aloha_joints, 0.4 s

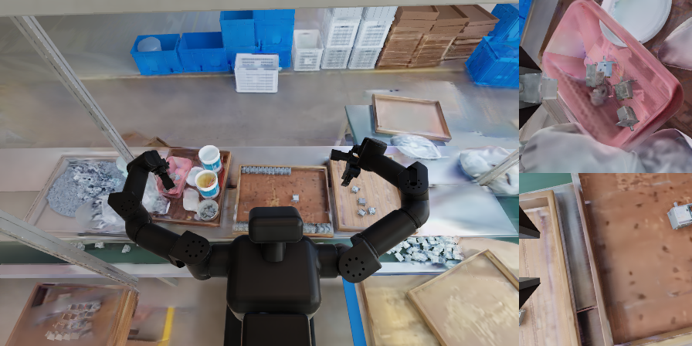R joints -121 -57 137 -89 -41 31 66, 463 -378 217, -11 16 -98, 96 -24 -15, 39. L joints -85 66 -87 -59 -59 -43 -36, 556 578 200, 47 27 -84, -54 84 -4, 22. Camera -198 20 1274, 56 3 -83, 1 -100 -2
[-1.485, 1.157, -1.522, -1.035, -1.033, -0.748, -0.629, 0.20, -2.119, -1.000, 2.397, -1.560, -0.723, 0.535, 1.146, 0.37]

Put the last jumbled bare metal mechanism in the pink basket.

[-1.442, 1.132, -1.544, -1.002, -1.067, -0.714, -0.560, 0.09, -2.119, -1.000, 2.397, -1.560, -0.723, 0.535, 1.146, 0.36]
